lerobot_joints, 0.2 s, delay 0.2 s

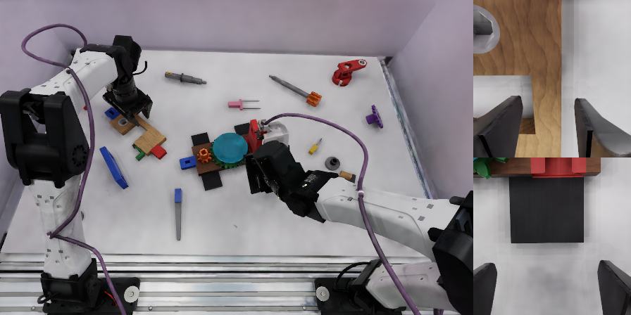R joints 44 88 41 -2 19 20, 287 -92 47, 68 19 -71, 28 -96 1, 62. L joints -5 133 112 -59 -12 -55, 472 271 33, 18 20 -96, 78 -63 2, 34. Camera -2 3 704, 46 -3 -89, 0 -100 3
{"right_j1.pos": 43.6, "right_j2.pos": 87.8, "right_j3.pos": 40.7, "right_j4.pos": -1.6, "right_j5.pos": 19.1, "right_j6.pos": 19.9, "right_grip.pos": 71, "left_j1.pos": -5.4, "left_j2.pos": 133.4, "left_j3.pos": 111.5, "left_j4.pos": -58.5, "left_j5.pos": -12.4, "left_j6.pos": -55.2, "left_grip.pos": 39}

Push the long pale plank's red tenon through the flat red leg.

{"right_j1.pos": 43.6, "right_j2.pos": 87.8, "right_j3.pos": 40.7, "right_j4.pos": -1.6, "right_j5.pos": 19.1, "right_j6.pos": 19.9, "right_grip.pos": 72, "left_j1.pos": -5.3, "left_j2.pos": 135.3, "left_j3.pos": 111.7, "left_j4.pos": -57.8, "left_j5.pos": -12.2, "left_j6.pos": -54.2, "left_grip.pos": 38}
